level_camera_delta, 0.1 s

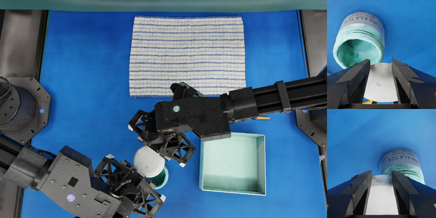R -19 568 31, -8 98 -16, 82 -3 -57, 21. L -70 558 -45, 8 99 12, -80 -1 59, 23. Camera 666, -1 98 22, 100 1 0

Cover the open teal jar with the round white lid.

R504483460496498505499 L522492504501496496501
